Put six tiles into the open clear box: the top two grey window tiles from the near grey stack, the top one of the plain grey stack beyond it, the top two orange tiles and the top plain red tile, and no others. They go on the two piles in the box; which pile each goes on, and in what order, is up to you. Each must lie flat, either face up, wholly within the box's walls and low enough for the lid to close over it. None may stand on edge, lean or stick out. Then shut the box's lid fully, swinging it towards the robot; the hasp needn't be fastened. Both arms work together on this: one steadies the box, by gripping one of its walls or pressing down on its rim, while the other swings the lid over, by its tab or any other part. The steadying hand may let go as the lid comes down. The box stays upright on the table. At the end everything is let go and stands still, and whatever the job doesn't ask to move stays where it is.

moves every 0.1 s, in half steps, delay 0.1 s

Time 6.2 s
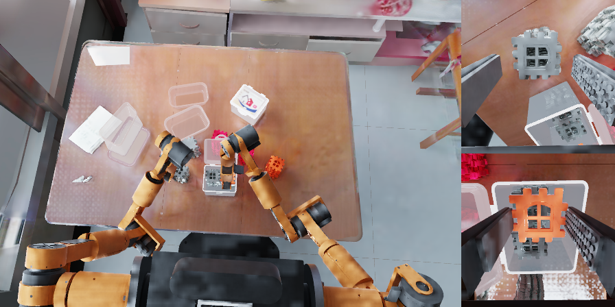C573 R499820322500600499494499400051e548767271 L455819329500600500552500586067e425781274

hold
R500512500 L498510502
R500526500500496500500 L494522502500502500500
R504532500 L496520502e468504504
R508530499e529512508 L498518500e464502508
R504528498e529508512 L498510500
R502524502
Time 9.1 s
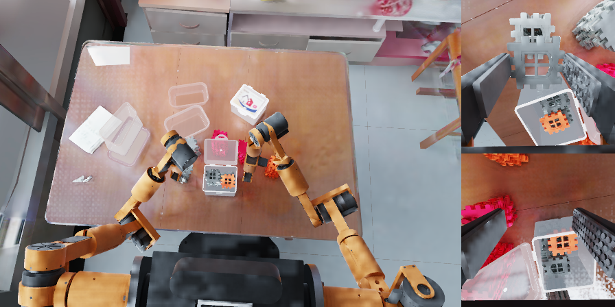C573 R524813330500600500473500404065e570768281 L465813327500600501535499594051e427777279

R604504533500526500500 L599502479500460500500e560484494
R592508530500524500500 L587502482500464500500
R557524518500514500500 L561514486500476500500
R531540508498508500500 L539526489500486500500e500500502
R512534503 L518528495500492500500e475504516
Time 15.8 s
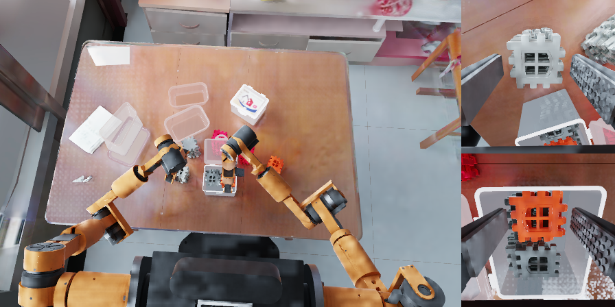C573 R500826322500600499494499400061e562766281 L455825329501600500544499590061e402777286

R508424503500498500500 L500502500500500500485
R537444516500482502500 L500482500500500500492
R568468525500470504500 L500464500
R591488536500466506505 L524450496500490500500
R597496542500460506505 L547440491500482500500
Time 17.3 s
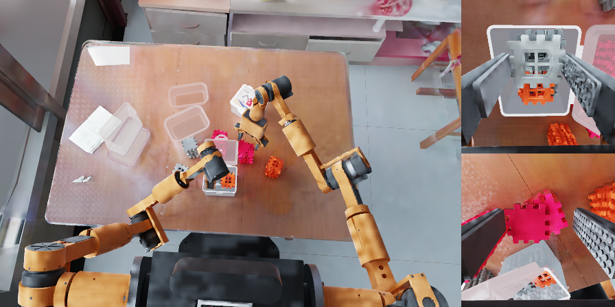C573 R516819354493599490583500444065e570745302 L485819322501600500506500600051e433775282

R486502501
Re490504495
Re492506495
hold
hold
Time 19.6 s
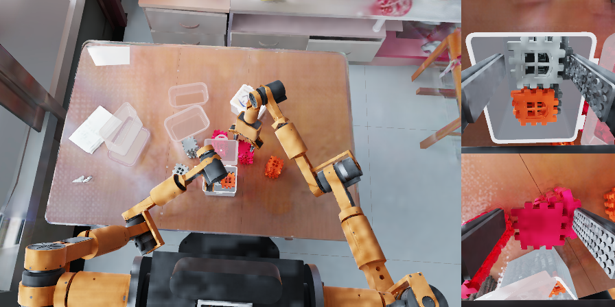C573 R514824354494599491583500444065e565746300 L484828323501600500507500600061e429777280

hold
R500500500500500500495 L500486500
R500502500500498500495 L500470500
R500502500500498500482 L496448502
R500502500500500500485 L494430504500498500500
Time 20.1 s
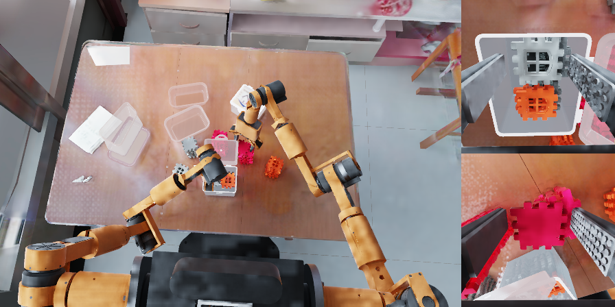C573 R514825354494599491583500445055e566746300 L484822323500600500507500600061e429776281

R506488500500500500492 L469446522500490500500
R510474499 L444468538500482500500
R540472495500502500500 L430484557502476500506
R572472491 L425492571502474500506
R558478470500522500506e544550473 L442496584500474500505
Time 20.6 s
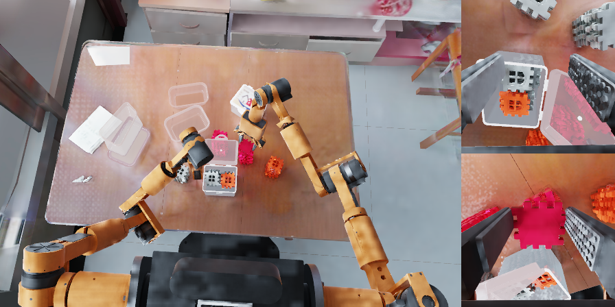C573 R522819353494599491583500444051e570750298 L469813334501600500490500599064e427772288

R531482452500542500500e523560456 L462498595500474500500
R508486435498552502500 L480500586500478500500
R497486428498558502500 L489502573500482500500e512468533
R481490425500560500500 L493518545500490500500e509484513
R469492428500560500500 L497530520500496500500
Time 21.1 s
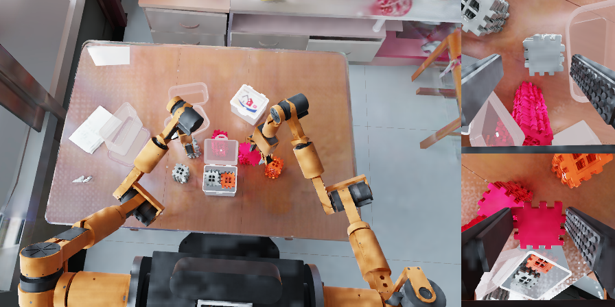C573 R525814337490599495543500409051e573764287 L463815355501600501472500596065e425766296

R442494440500552500500 L499528508
R418500449500546500500 L500522502
R413502460500538502500 L500512500
R420504467500532500500
R444514478500520500500
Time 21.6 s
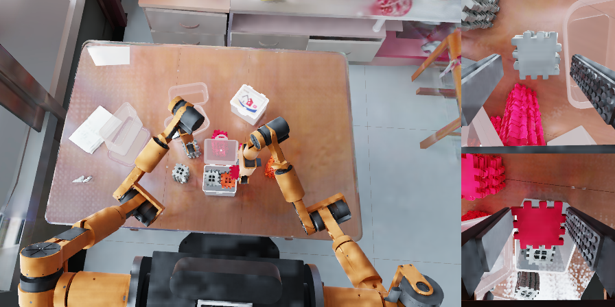C573 R506813324489599500499500400051e562770275 L463820355501600500471500596065e425767296

R463526484500512500500e493504490
R483530493500506500500e512506501
R498524500
R502514500
R500504500
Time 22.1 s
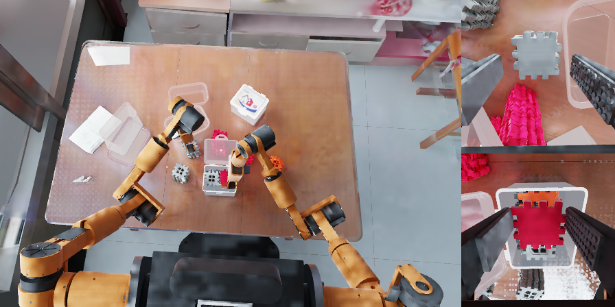C573 R501819322488599501494500400051e559771272 L463820356501600500471500596065e425767296

hold
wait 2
R500514498 L498508500
R504528498 L496514500500496500500
R506532498 L498516498
R506532500e522508502 L500516498
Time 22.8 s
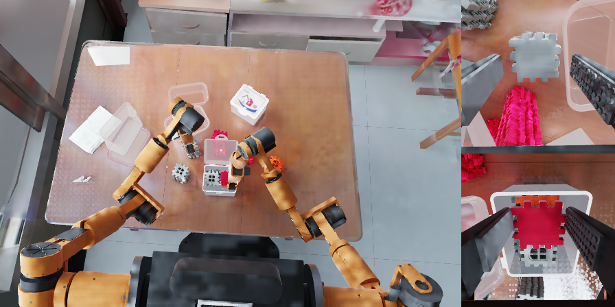C573 R501823322488599501494500400051e560772271 L463822356501600500470500595065e424767295

R504526500e523504508 L500514500
R504520502 L500512500
R502512500500498500514 L500506500
R500504500500498500511
R500500500500500500507
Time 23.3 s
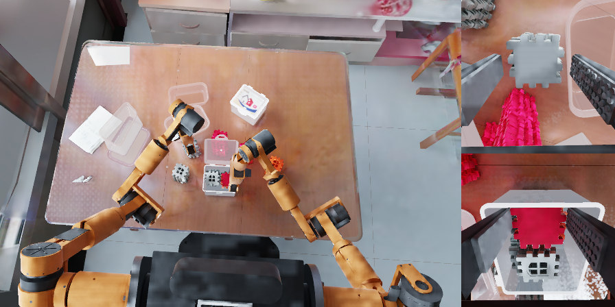C573 R502828322488599501495500400061e564773271 L463824356501600500469500595065e424768294

Re507498508
Re507498508
hold
hold
hold
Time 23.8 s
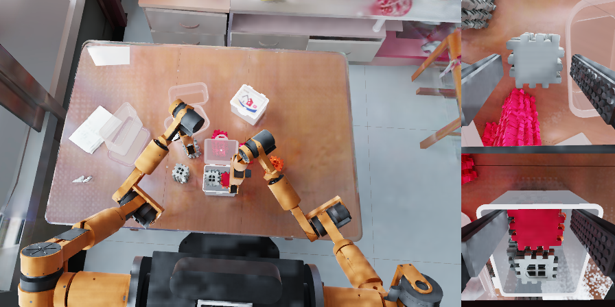C573 R502828321488599500495500400061e564773272 L463824356501600500469500595065e424768294

hold
R498486500 L500502498500500500495
R496470500 L500502498500500500495
R496448502 L500502498500500500482
R496430502 L500502500500500500485
R521438519500500506500 L500484500500500500492
R550454533501500510500e554492532 L500466498
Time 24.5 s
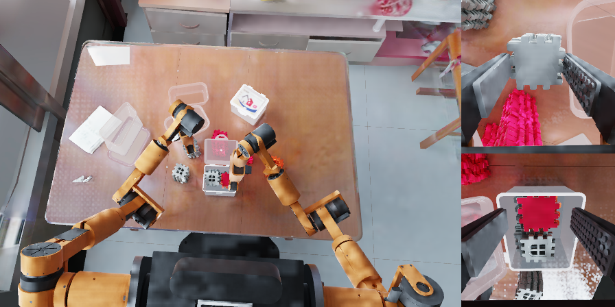C573 R503814323486599500496500400061e566770277 L463824355500600500470500595051e424769294

R575470549501502514460e578498531 L502448478500506500500
R587478564501502518460 L503436458500512500500
R573482575499502518460 L509462425500520500506
R554482581499502516470 L515490397500526500500
R535484570501502514488 L543502401500528500500
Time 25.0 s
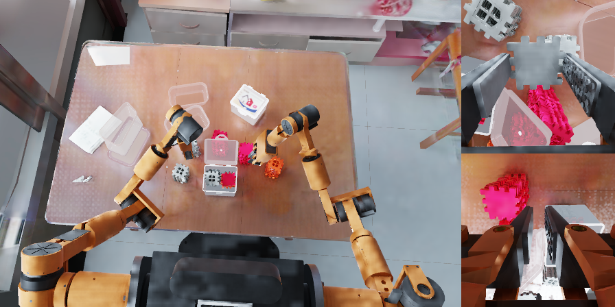C573 R522808340472596501495499400000e581768284 L465813340501600501483499599051e427770290

R524486559501502510500 L570504413500530500500
R515492539500500506500 L580502432500526500500
R508494524500500504500 L579504451500520500500
R503496512 L556518468500514500500
L533532482500508500500
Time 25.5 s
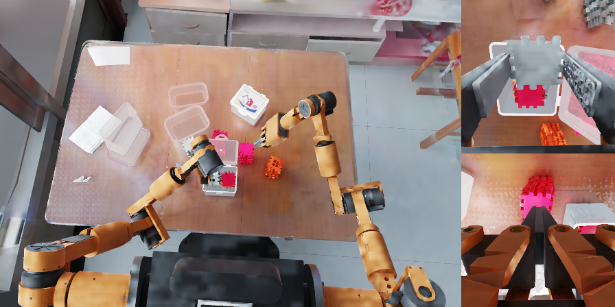C573 R525806350466594501494499400000e585764288 L484814324501600501505499600051e433774282

Re492504495 L513532491
Re491506493 L504524498
L500514498
L500504498
hold
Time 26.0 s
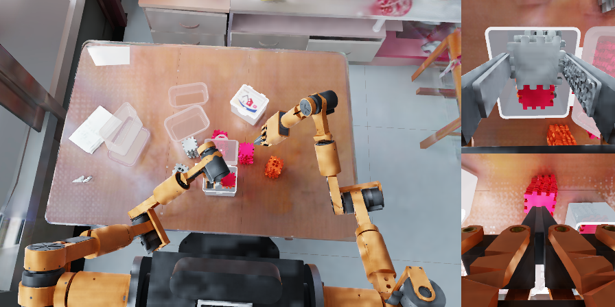C573 R525806351466594502494500400000e584764288 L485820323501600501506499600051e433776280

hold
L498510500
L498522500
L498526500
L496528498
L496522498
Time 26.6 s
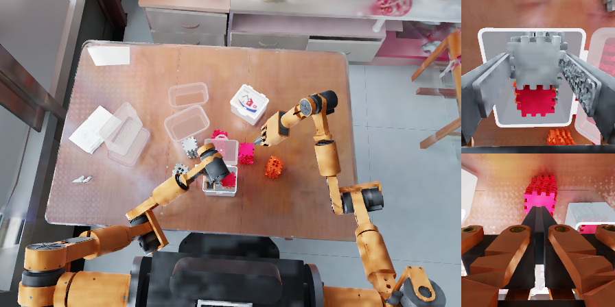C573 R525806350466594502494500400000e584764288 L485825323501600501506499600051e432777279

L498516500
L500508500500500500514
L500502500500500500511
L500502500500500500507
hold
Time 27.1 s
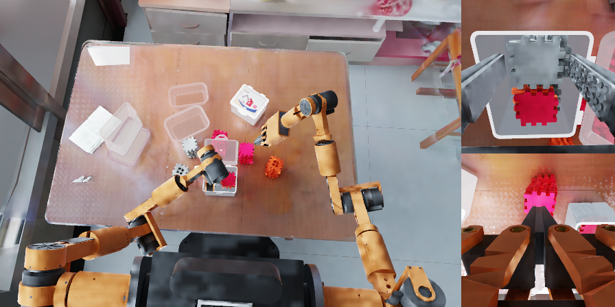C573 R525806350466594502494500400000e583763289 L484827323501600501506499600061e431777279

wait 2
R493500509500500500505 L500482500
R483502519 L500466500
R465502538 L500458498500500494495
R449502552 L498452494499500488495
R444500534 L491476483496504466491
